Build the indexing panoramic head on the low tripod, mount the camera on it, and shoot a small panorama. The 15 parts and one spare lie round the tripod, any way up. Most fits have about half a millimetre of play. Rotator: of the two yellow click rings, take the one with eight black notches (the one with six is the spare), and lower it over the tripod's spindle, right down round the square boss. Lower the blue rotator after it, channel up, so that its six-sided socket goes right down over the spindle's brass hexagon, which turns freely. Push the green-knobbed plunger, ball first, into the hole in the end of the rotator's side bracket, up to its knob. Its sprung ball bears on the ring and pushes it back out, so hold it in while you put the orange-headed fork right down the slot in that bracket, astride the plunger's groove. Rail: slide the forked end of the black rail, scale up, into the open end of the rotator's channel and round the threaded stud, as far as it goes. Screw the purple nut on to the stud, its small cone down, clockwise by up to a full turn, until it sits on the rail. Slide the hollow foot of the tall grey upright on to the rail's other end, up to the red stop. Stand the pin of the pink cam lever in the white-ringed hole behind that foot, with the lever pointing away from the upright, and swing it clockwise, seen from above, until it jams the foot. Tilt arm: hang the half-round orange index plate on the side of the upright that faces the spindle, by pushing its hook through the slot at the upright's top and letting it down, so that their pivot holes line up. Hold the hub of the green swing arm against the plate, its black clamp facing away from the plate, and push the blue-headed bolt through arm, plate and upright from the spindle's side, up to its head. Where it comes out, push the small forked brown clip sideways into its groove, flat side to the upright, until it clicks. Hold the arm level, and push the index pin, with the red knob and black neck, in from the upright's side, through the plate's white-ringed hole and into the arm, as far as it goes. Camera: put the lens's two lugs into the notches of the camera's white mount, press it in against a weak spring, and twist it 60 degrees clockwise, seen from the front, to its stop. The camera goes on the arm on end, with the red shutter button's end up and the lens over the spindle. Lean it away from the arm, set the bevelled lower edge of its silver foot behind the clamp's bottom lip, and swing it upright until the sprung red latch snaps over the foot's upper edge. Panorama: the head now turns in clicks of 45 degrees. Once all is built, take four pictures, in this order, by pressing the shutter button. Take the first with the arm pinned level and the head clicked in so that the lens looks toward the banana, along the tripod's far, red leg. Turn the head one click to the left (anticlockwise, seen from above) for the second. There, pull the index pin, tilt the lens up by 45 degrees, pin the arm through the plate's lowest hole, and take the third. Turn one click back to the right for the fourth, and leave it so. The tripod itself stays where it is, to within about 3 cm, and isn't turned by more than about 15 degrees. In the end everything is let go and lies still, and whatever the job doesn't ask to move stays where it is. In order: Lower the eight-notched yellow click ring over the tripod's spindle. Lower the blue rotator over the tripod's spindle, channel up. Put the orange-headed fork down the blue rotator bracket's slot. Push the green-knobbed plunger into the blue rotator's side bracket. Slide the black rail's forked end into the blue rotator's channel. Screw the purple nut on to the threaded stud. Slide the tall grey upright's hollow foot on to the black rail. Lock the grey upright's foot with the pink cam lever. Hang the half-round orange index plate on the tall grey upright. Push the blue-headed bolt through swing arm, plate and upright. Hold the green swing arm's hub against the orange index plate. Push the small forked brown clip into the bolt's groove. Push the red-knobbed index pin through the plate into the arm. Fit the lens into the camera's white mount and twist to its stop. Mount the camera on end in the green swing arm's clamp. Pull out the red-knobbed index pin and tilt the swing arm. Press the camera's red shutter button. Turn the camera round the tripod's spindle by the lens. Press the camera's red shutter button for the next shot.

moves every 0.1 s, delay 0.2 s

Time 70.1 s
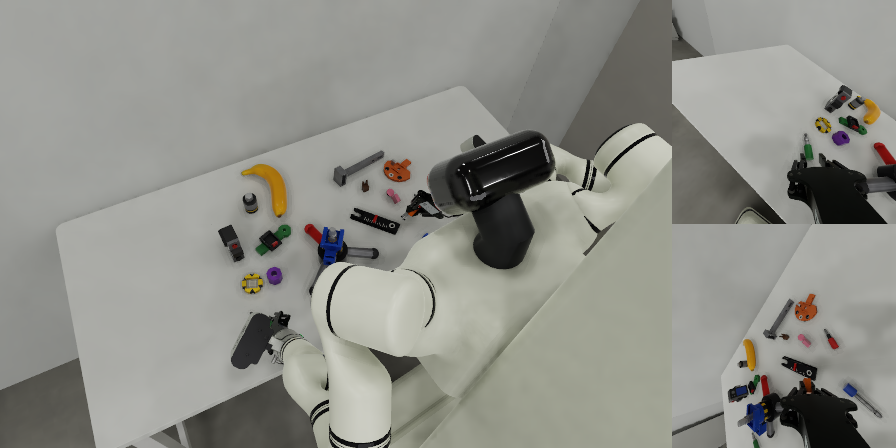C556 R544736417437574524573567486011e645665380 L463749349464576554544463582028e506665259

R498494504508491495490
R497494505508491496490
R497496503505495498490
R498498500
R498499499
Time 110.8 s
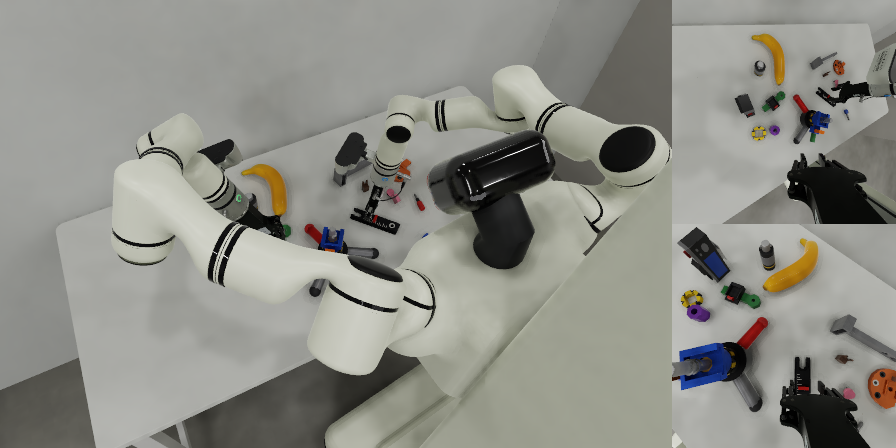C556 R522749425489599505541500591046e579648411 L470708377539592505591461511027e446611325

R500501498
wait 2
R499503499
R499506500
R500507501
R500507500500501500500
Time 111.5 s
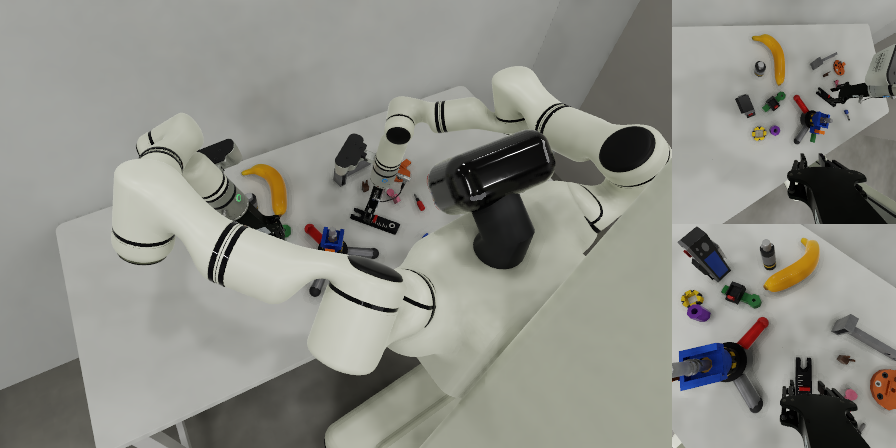C556 R522750425488599505540501591046e579649411 L469707377539592505592461511027e446611325

R500508500
R500507501
R500507501
R500507501
R500507501
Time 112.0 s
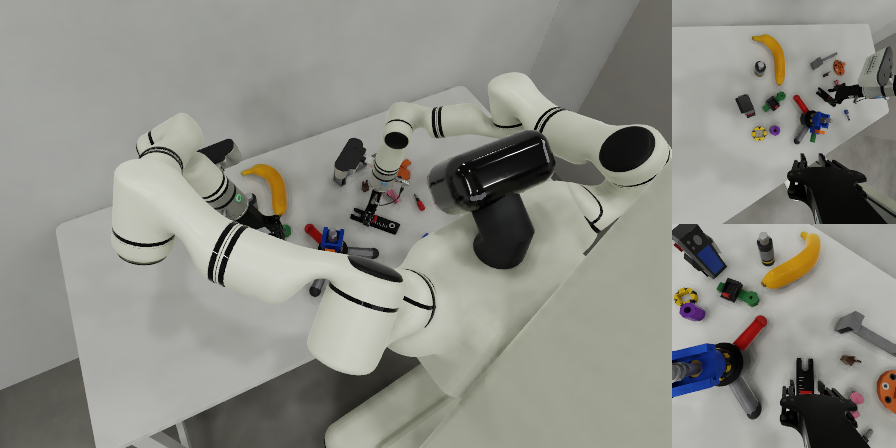C556 R522754425488599504541501591046e578651409 L469707377538592505592461511027e446611325

R500506501
R500505501
R500504501
R500504501
R500503500
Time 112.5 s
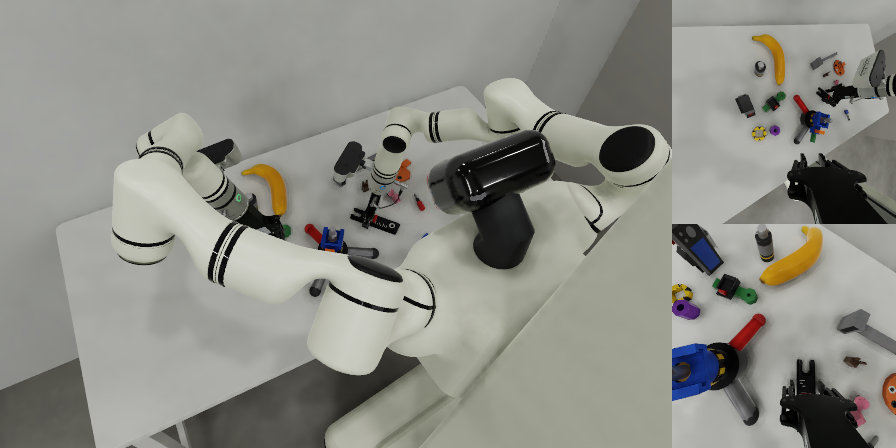C556 R521757425488599505541500591046e577652408 L469707377538592505592461511027e446611325

R500502500
hold
R500501501
R500500500
hold
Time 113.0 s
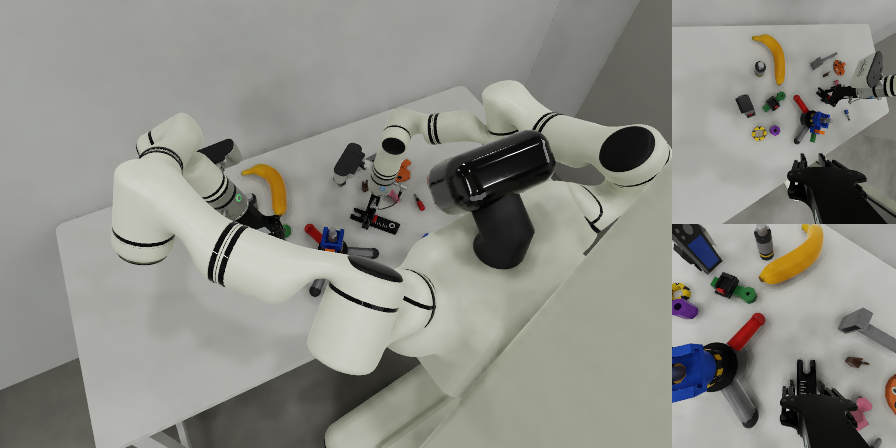C556 R521758425488599505541501591046e576653407 L469707377538592505592461511027e446611325

R500499500
R501498500
hold
R502499502
R501500501500500500460
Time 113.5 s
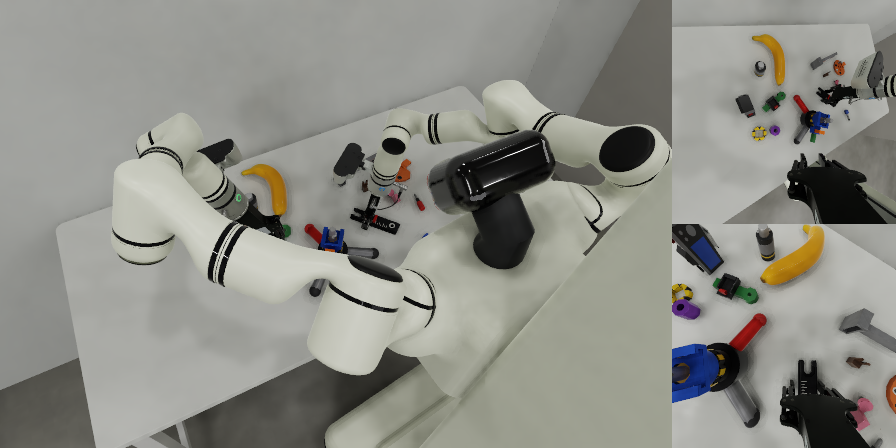C556 R521757425488599504541501591046e576653407 L469707377538592505592461511027e446611325

R501500501500500500460
R501500501500500500465
R500500501500500500465
R500500500500500500465
hold
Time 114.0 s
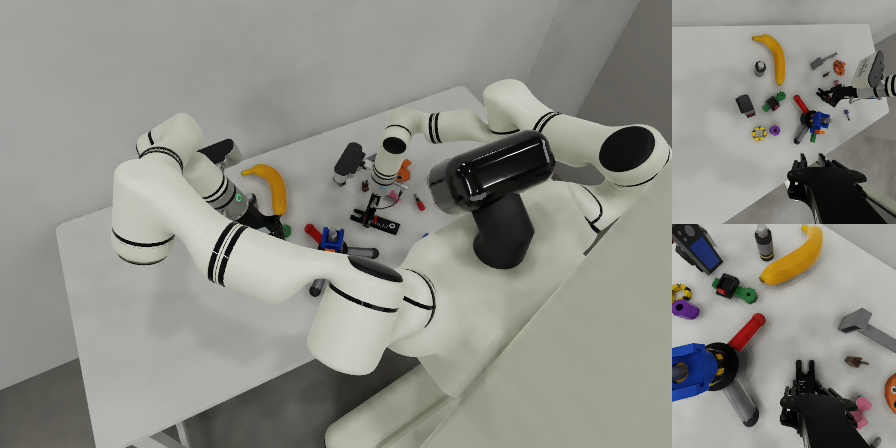C556 R521757425488599505541501591036e577653408 L469707377538592505592461511027e446611325

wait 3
R500490499
R500480498500499500490
R499473487501491499490
R497469475501484499490
R496472467500481500490
R498475468500481500490
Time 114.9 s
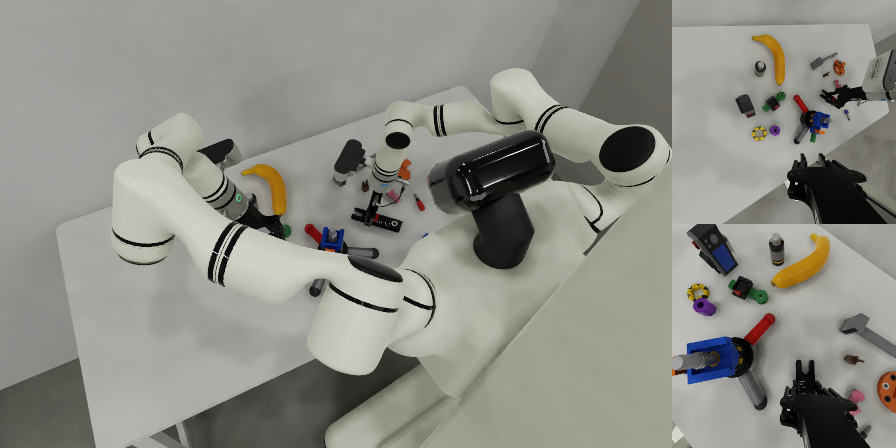C556 R521749420489599503533501594036e579649411 L469707377538592505592461511027e446611325

R498481468501481500490
R497486468501481500490
R498492480500488500490
R498498479500488500490
R498501470500483500490
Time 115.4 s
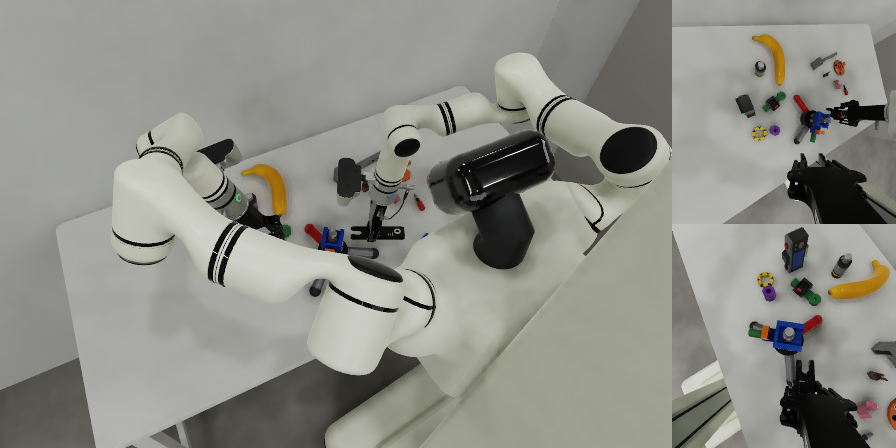C556 R520740403488599499502501600036e579643413 L469707377538592505592461511027e446611325

R497501476500488500490
R497506478500489500490
R497512473500485500490
R497509474499488501490
R496510476500488501490
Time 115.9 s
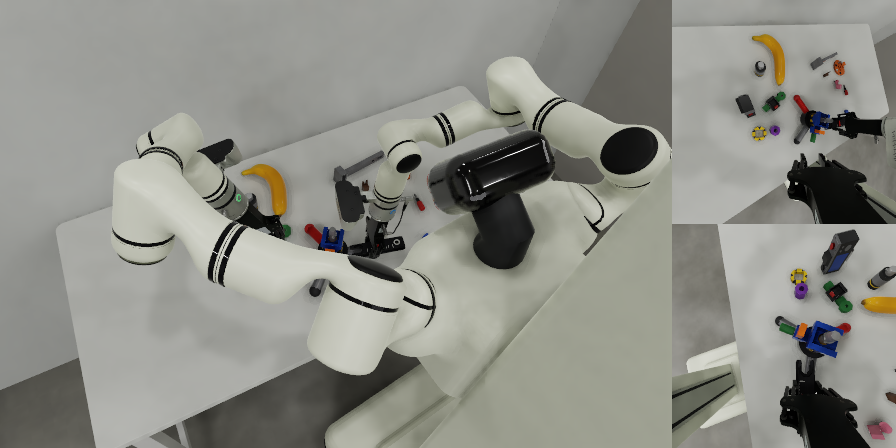C556 R520742391490599497479501598036e576644411 L469707377538592505592461511027e446611325

R497514476500487501490
R497513475499488501490
R498507487500494501490
R498508492500496500490
R498511492500496500490
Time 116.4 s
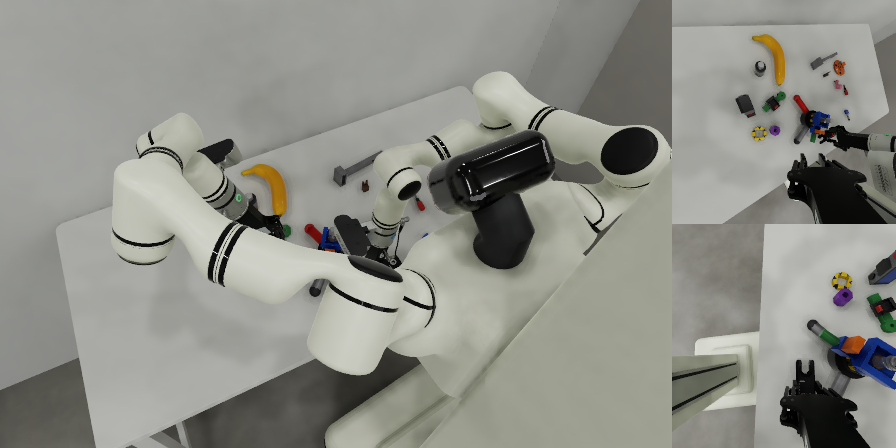C556 R519747380489599494459501591036e572648407 L469707377538592505592461511027e446611325

R499511491500496500490
R499509492499496501490
R499507494
R499507498
R499507499
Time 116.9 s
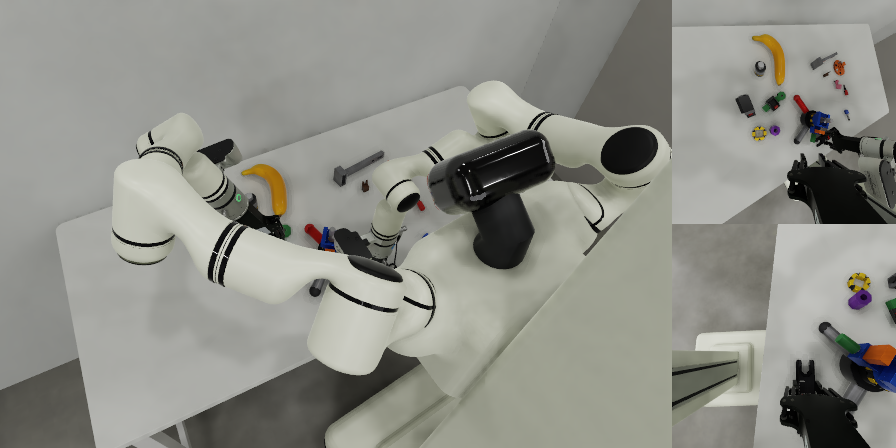C556 R519752376489599493453501588036e570651405 L469707377538592505592461511027e446611325

R499507500
R499508499
R499505499
hold
hold
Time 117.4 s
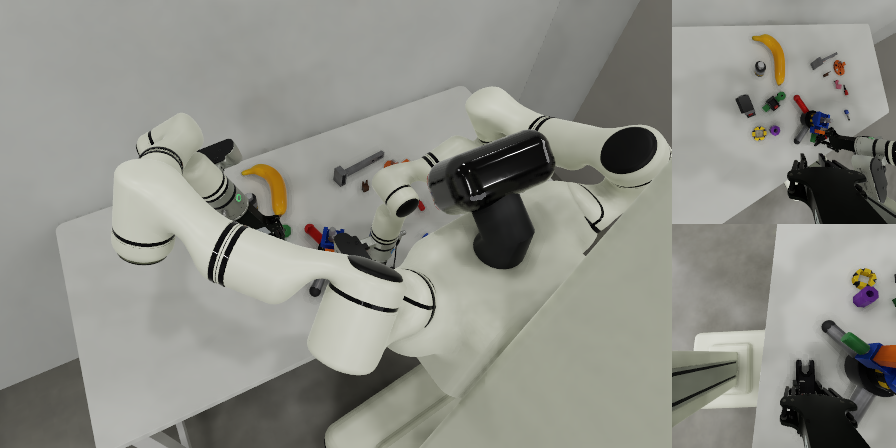C556 R518755376489599493453501588036e570653404 L469707377538592505592461511027e446611325

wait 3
R500501500501499500490
R499503500
R499503499
R499503500
R499503500
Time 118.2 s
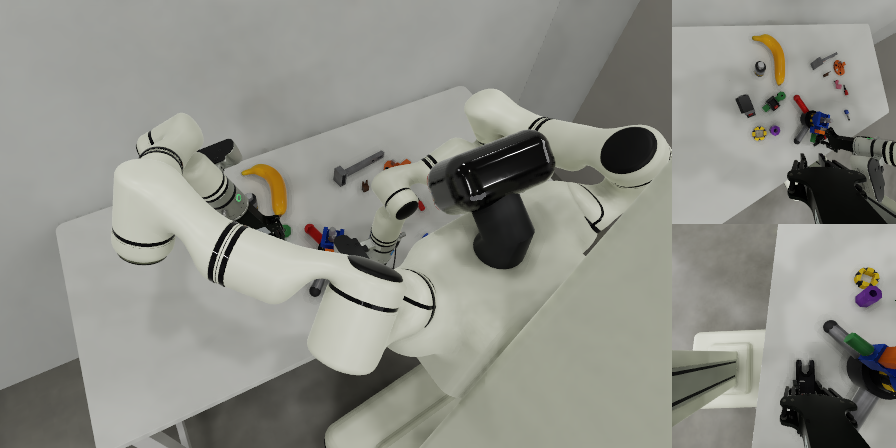C556 R518756375489599494452501588036e570654403 L469707377538592505592461511027e446611325

R500503500
R500502500
R501502500
R500500500
hold
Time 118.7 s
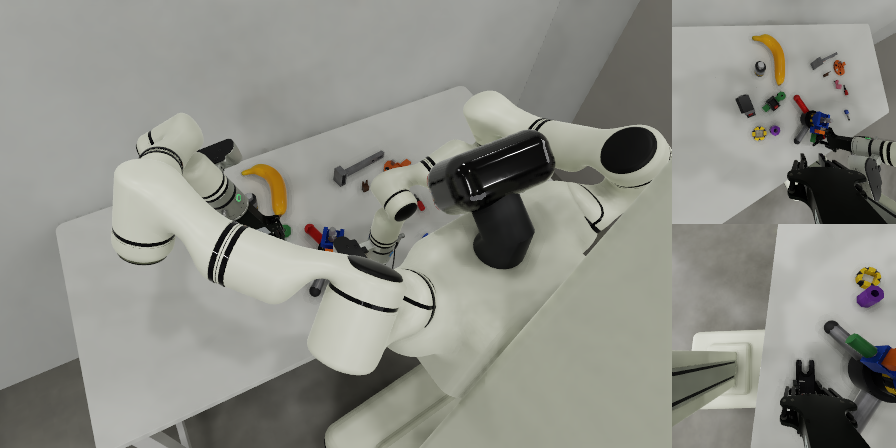C556 R518757375489599494452500588036e570654403 L469707377538592505592461511027e446611325

R500499500
R501498500
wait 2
R500499501500500500514
R500499501500500500511
R500500500500500500509
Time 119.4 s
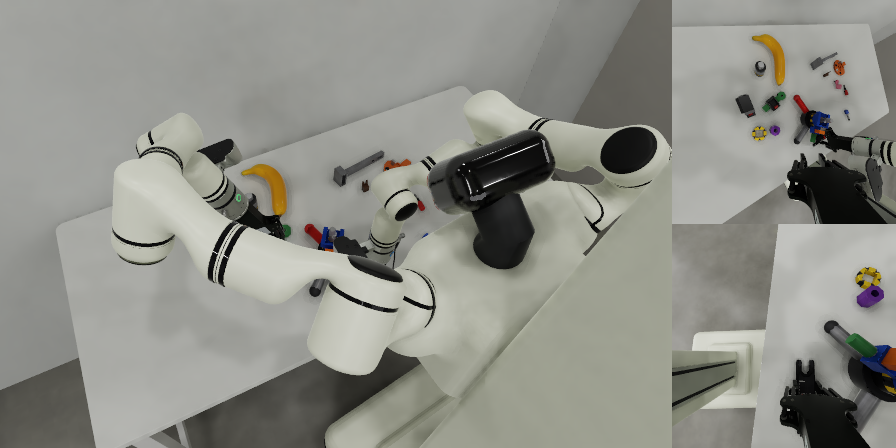C556 R518757375489599494452500588036e570654403 L469707377538592505592461511027e446611325

hold
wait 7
R501490501 L501501500501503500500
R502481501 L502502500503506501500
R505475512501505502500 L505503500504510501520
R509474522503510503500 L507504501505513501520
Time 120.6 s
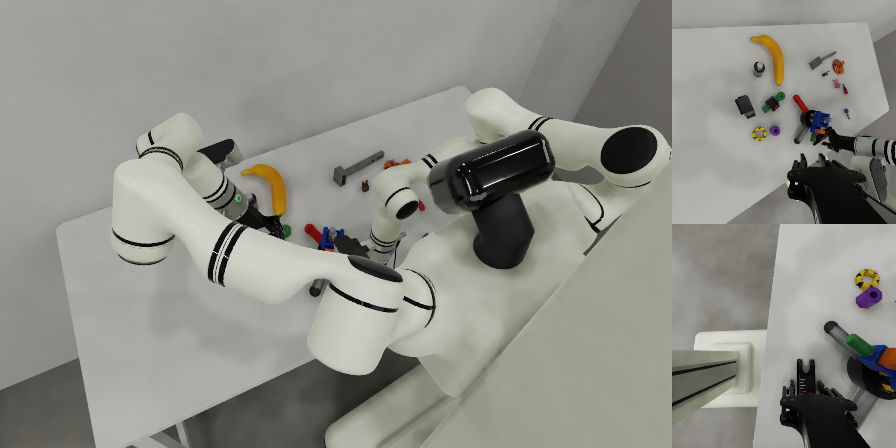C556 R518754375489599493452501588045e570653404 L469708377538592505592462508027e446611325

R507481522503508502500 L506504501504509501512
R508486525503510504500 L508504500505511501500
R511487530503516505500 L508505500507516502500
R510493523502510503500 L505503501504510501500
R509492523502510504500e525502508 L505503501504510501500
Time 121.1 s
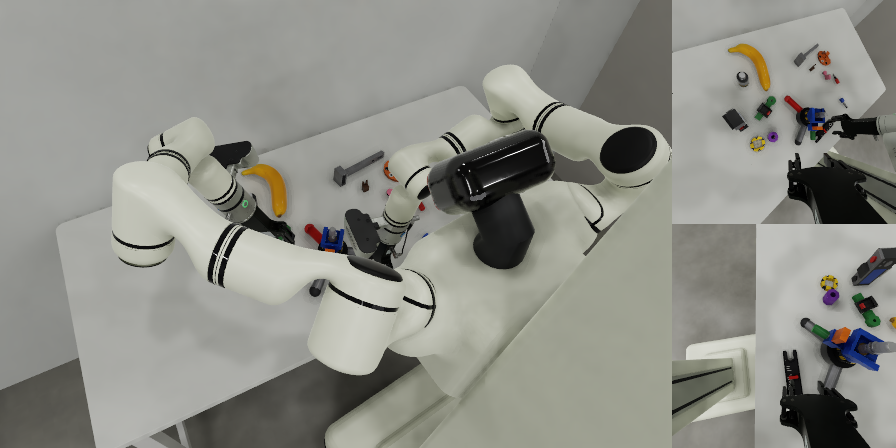C556 R522744384483599499468495594045e578647411 L472710377537593505592464484046e446612325

R510488527502515506500e532501509 L508505501506515502500
R510493522502511503500 L508504500504510501500
R510492522501511504500 L507504500504510501500
R511488528501515507500 L507504501506515501500
R510493523501510504500 L507503500504510500500
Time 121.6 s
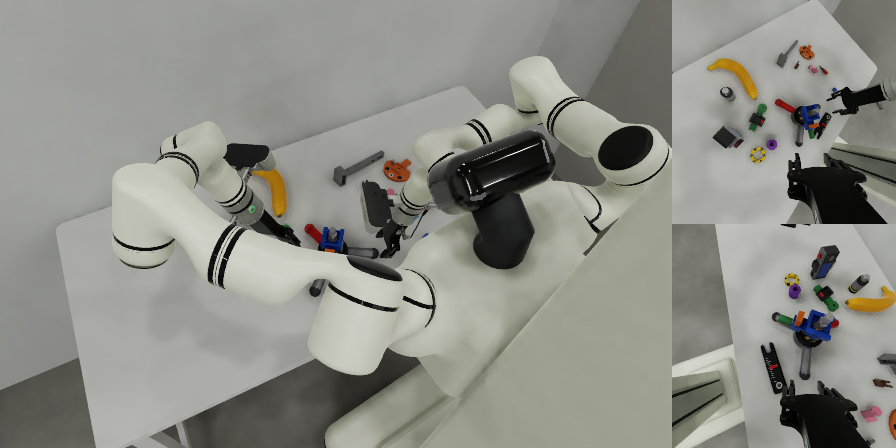C556 R526739395476597506488490599045e590646415 L475711377535594505588469463046e446613325

R510492522501510504500 L507504500504510501500
R510487526501514508500 L508505501506516502500
R510492522501510505500 L507503501504511501500
R511493522500510504500 L507504500503510501500
R510488527500514508500 L508505501505515502500
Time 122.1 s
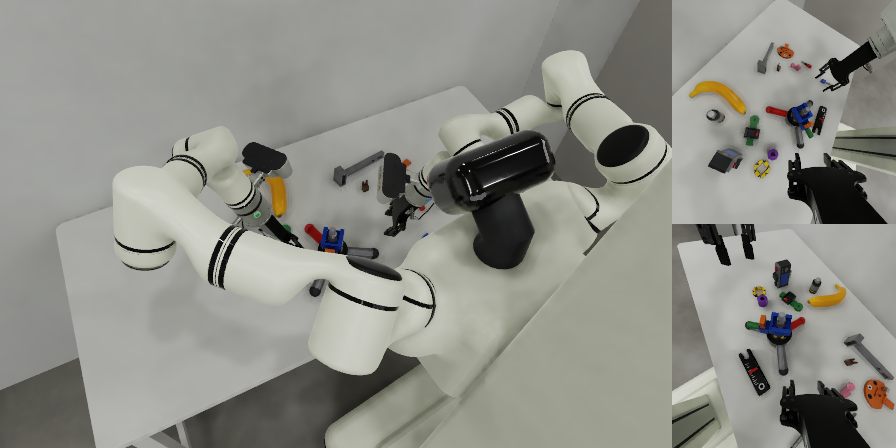C556 R531734407468594514510488599045e603645417 L478713377534594505577476441046e446614325

R510493522500511505500 L508503501504510501500
R512494521500510505500 L508503501504511500500
R511488527499514509500 L508504501506516501500
R512493521500510505500 L507504500504510501500
R512493521500510505500 L507504501504510501500
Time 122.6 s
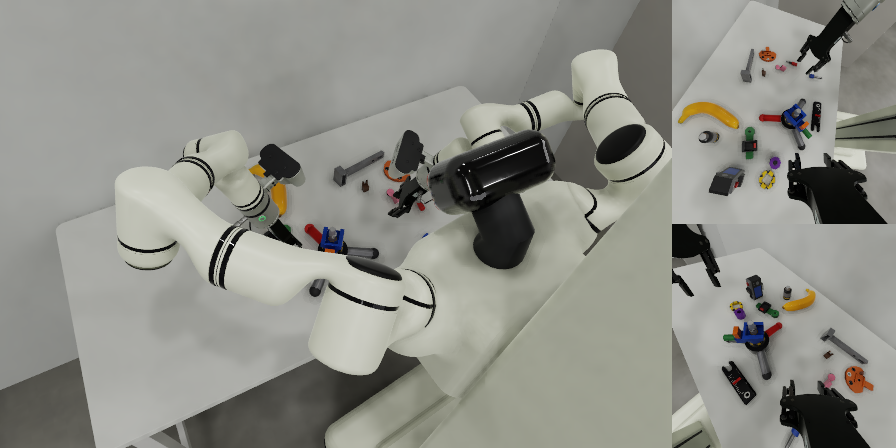C556 R535729418461590521531492595045e615644416 L480715377532595505562483424046e446615326

R511488526499514509500 L508505501505515502500
R511493521499510505500 L508503500503510501500e502499505
R511496515499507504500 L508503501504511501500
R508492518499508506500 L508504502505517501500
R508496514500506503500 L510505501505518502500
